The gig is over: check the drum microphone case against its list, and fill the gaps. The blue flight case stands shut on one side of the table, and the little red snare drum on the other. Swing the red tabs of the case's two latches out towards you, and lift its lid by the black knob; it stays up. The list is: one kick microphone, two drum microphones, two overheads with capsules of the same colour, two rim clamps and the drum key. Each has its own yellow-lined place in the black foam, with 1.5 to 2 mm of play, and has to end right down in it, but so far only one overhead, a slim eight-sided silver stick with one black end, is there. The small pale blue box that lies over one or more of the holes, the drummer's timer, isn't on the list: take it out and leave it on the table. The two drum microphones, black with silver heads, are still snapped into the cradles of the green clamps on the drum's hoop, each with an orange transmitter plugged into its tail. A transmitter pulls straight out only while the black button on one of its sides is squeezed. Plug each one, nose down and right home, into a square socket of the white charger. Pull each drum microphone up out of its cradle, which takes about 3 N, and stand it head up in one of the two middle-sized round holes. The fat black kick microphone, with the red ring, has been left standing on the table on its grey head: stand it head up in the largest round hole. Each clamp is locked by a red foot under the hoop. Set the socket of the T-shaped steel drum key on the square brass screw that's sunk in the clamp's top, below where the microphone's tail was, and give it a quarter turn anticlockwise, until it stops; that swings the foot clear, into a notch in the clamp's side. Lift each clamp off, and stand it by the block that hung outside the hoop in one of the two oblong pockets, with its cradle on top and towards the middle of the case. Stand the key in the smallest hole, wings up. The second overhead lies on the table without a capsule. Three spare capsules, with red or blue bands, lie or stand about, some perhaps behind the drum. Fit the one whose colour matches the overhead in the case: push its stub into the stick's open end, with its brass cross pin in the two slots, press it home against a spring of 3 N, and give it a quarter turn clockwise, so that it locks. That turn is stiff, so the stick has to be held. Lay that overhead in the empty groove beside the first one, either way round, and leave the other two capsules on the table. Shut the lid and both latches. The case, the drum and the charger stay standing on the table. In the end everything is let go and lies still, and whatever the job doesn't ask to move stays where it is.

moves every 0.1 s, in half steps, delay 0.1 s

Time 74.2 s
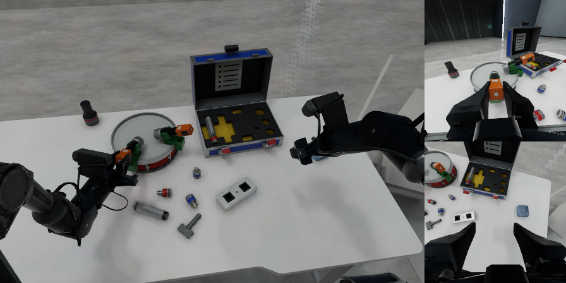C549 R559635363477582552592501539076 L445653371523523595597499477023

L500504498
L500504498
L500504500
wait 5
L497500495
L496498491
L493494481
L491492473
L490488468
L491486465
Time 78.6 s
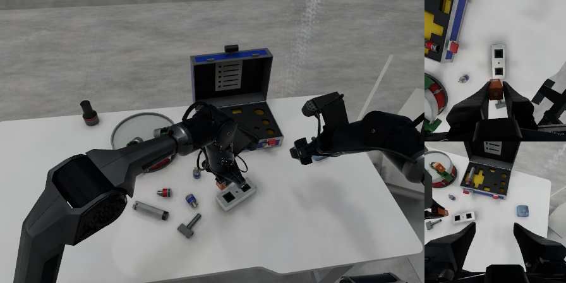C549 R559635363477582552592501539076 L510659355512599509561500420023

L526510504501504496490
L526510504502504493490
L526508504502504493490
L526506504502504491490
L526500506504504491490
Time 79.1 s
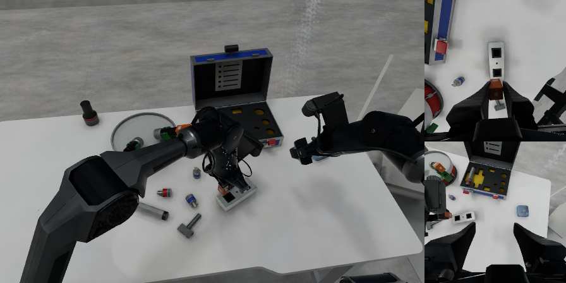C549 R559635363477582552592501539076 L511664354508600505559499420023

L524500506504502491490
L525502508506502490490
L525500508506502490490
L525496508507502488490
L525494508507502488490
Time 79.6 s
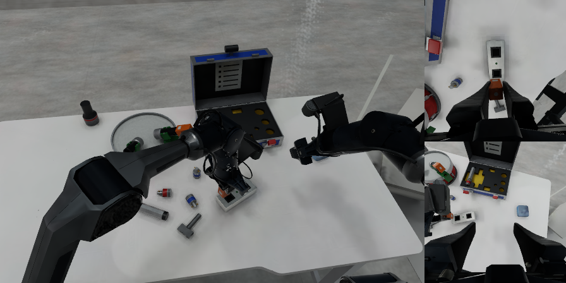C549 R559635363477582552592501539076 L511666354508600504559499419023

L525492508507502488490
L522490507506502490490
L522490507506502490490
L520492505506502490490
L514492505504502493490
